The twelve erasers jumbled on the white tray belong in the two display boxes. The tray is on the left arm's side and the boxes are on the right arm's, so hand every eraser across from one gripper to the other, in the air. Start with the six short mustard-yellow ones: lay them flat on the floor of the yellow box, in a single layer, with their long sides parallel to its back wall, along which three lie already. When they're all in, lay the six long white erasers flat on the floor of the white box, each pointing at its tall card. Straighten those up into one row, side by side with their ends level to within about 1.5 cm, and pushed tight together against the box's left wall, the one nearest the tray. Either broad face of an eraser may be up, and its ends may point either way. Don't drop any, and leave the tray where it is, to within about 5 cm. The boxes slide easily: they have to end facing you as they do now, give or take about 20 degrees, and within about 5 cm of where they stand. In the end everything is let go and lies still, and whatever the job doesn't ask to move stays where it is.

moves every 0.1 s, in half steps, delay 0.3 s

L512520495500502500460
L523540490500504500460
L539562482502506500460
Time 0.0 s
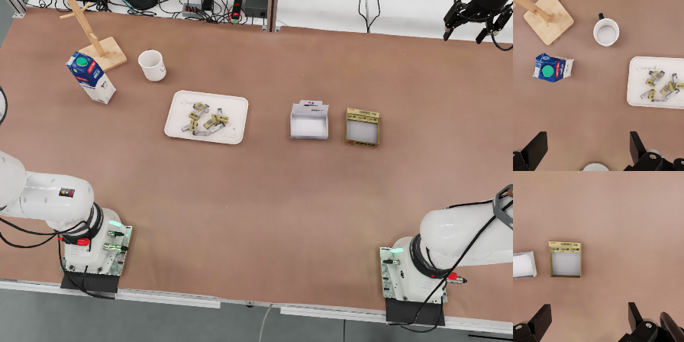C566 R643666420498600490599501489087e631604308 L386648434496600495600503494088e370601322

L552576475502508498474
L551572469504506498489
L551570461504506498500
L552568457506504495500
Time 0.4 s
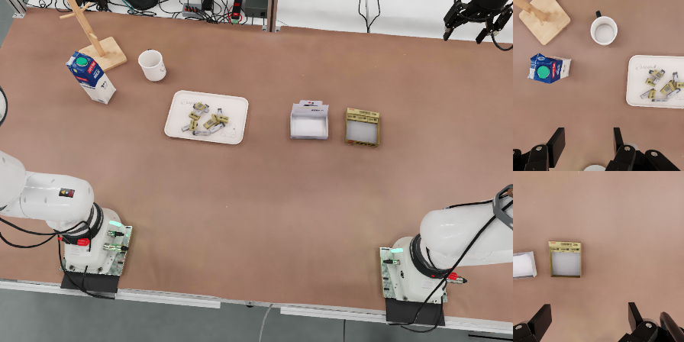C566 R643666420498600490599501489087e631604308 L390655434496600494600504491047e370601322

L554568455506504495500
L543550460504502496500
L543552460504502496500
L547556462505502493500
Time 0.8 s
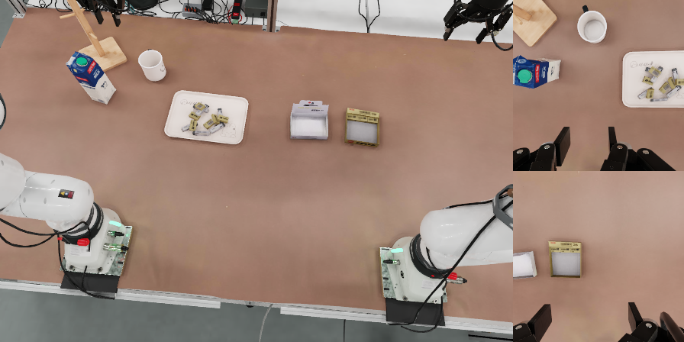C566 R643666420498600490599501489087e631604308 L397668432495600494599504486045e371601319

L553564461505504493500
L543550464504502496500
L545552462504502496500
L547554464505502493500
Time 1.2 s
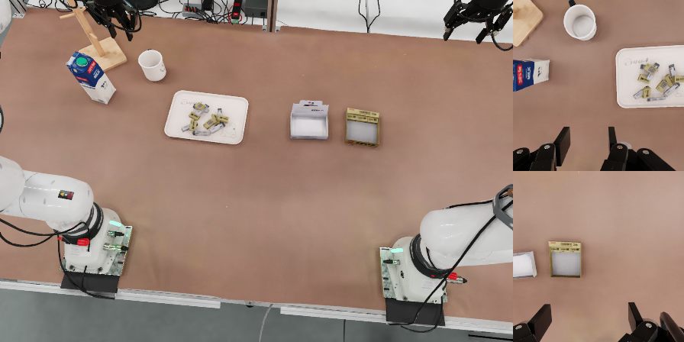C566 R643666420498600490599501489087e631604308 L403677429496600495598503483045e371601317

L553562463505502493500
L541548466504500496500
L543550464504502496500
L547552466504502496500
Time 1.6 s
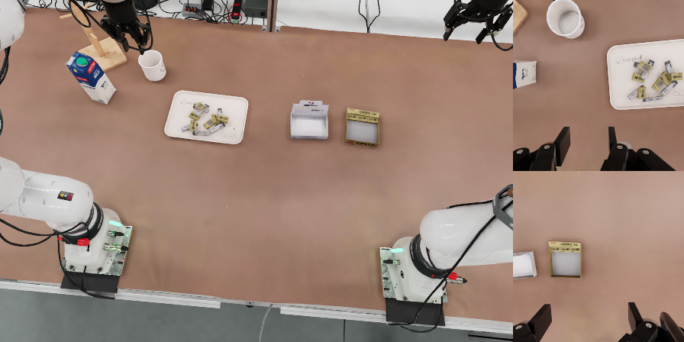C566 R643666420498600490599501489087e631604308 L409687426496600495598503480045e372601316

L553562465505504493500
L543550470503502494500
L545554470503502494500
L548558472
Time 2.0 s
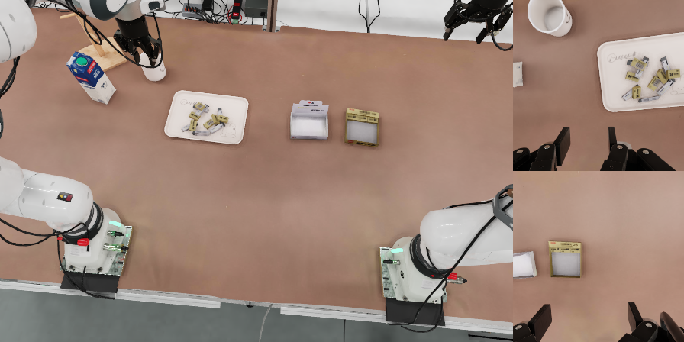C566 R643666420498600490599501489087e631604308 L414697422496600496597503476045e373601316

L556568471502502496500
L548556475
L550560479502502496500
L552566481501502494500
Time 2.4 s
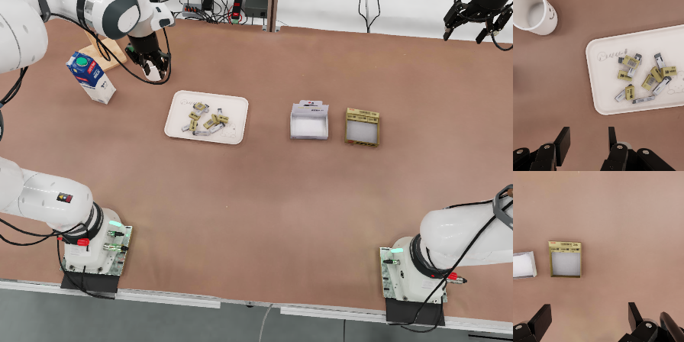C566 R643666420498600490599501489087e631604308 L420706419497600497596503474045e373601316

L556574479501504494500
L549560481
L550562479500502496500
L552564481502502496500
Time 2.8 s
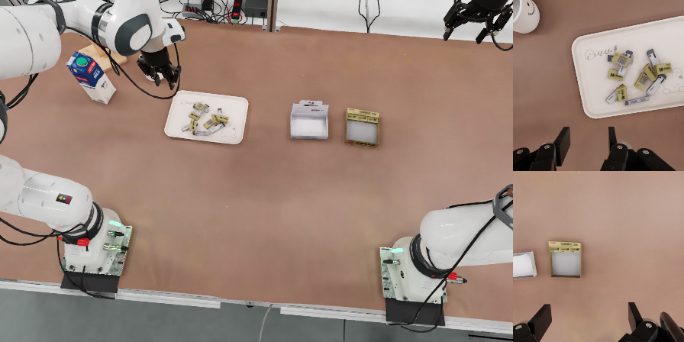C566 R643666420498600490599501489087e631604308 L426715416497600498596502471045e375601319

L556574479502504498500
L545560482
L545564484502504500500
L543564486
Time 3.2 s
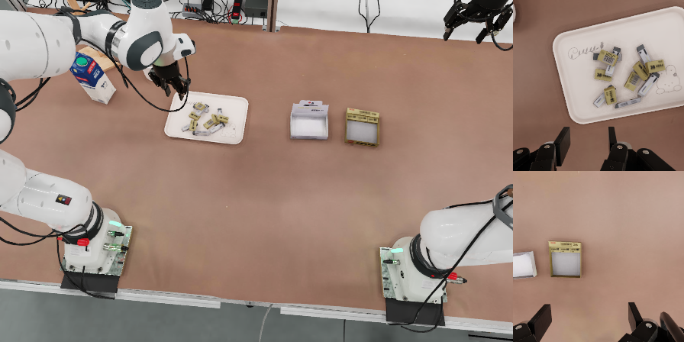C566 R643666420498600490599501489087e631604308 L432725413499600498595500468045e377602323

L543566488504504500500
L541560488
L535552489504504502500
L530544493
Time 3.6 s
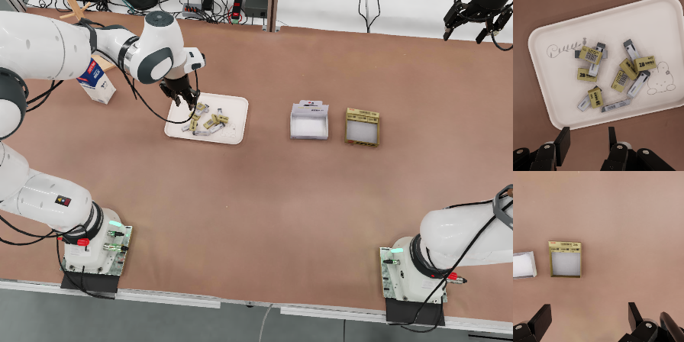C566 R643666420498600490599501489087e631604308 L439735409500600498594499466045e380604328

L526534494504504502500
L522528496
L520522498
L518518498
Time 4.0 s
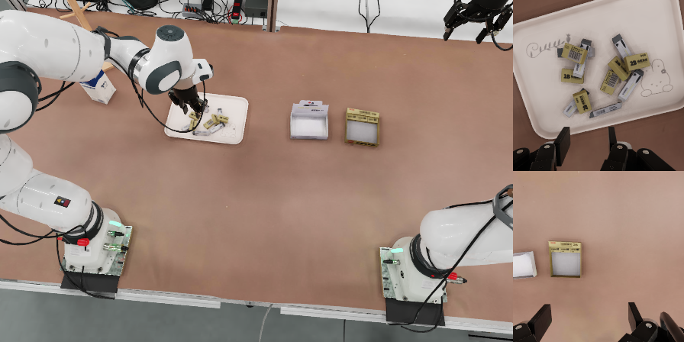C566 R643666420498600490599501489087e631604308 L443742407500600498593499464045e382605333

L518518498
L518518498
L518518500504502500500
L514514501
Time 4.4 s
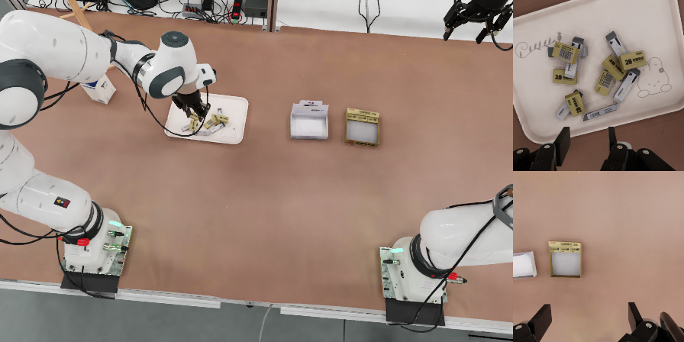C566 R643666420498600490599501489087e631604308 L445745407500600498593499463045e383606336

L512508503
L508504503
L508500503
L508500503
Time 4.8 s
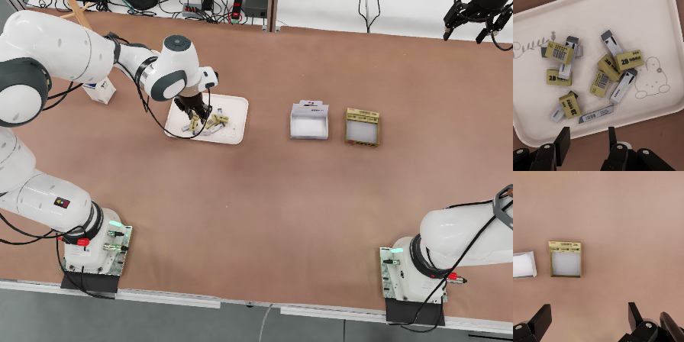C566 R643666420498600490599501489087e631604308 L446747406500600498593499462045e384607337

L508500503
L506500501
L506500501
L502502500
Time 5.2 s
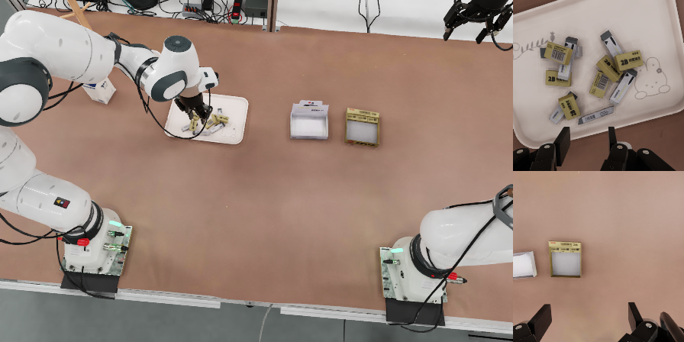C566 R643666420498600490599501489087e631604308 L446747406500600499592499462045e384607337

hold
hold
hold
hold
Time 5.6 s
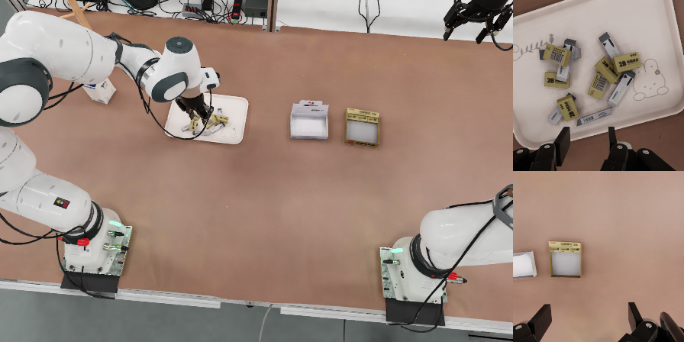C566 R643666420498600490599501489087e631604308 L447748406500600499592500462045e384607337

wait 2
L489504507501490508500
L479510514504478518500
L470518519504468526500
L468524523505462532500
L472530525505460532500
L476534524505460532500
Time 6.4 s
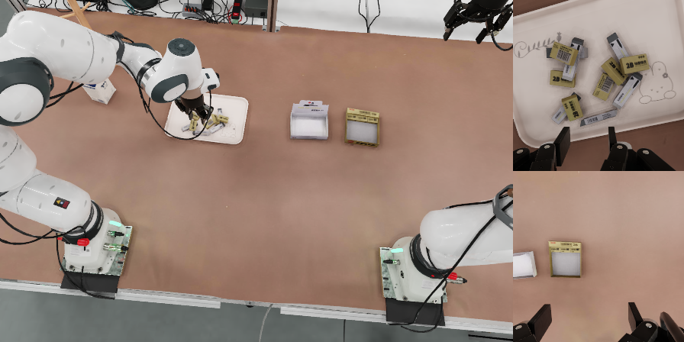C566 R643666420498600490599501489087e631604308 L444749407494600502595506470045e385608339

L486548521504470526500
L494554519502480518500
L499546514499488512500
L493540511499494508500
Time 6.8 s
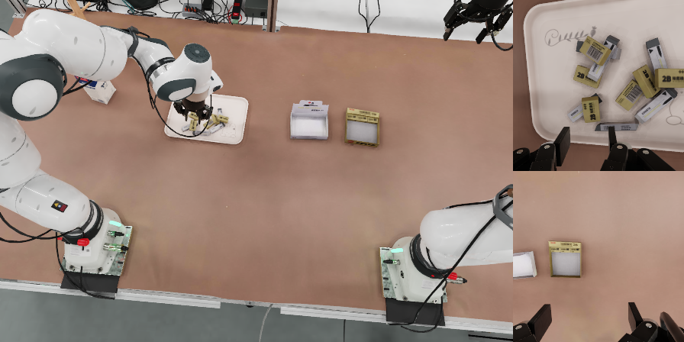C566 R643666420498600490599501489087e631604308 L440754409479598503597521490045e389611344

L489530511499498506500
L487524511
L491518511
L493516511
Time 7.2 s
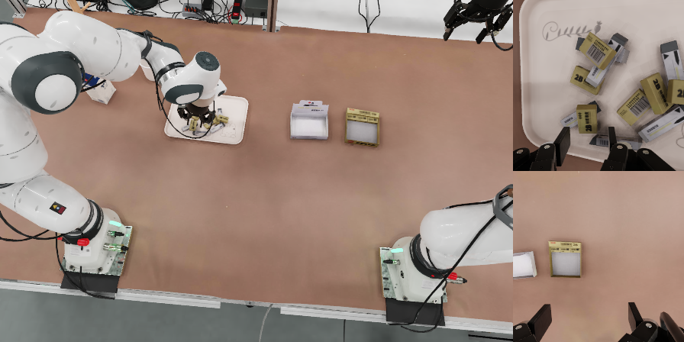C566 R643666420498600490599501489087e631604308 L440761410475597502597525494045e393615349

L495516509
L495516507
L493516507
L492514505
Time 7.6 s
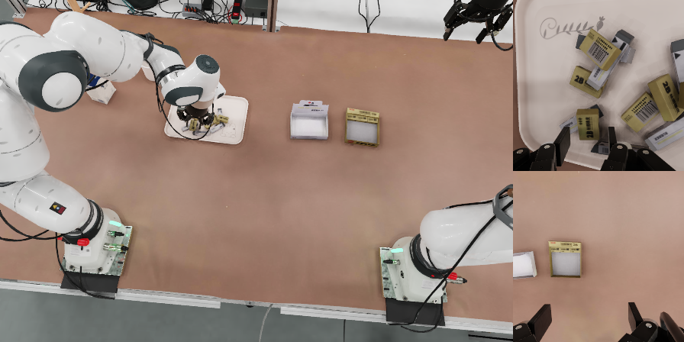C566 R643666420498600490599501489087e631604308 L439764410475597502597525494045e393617351

L495510507
L496504504
L496500504
L497498506
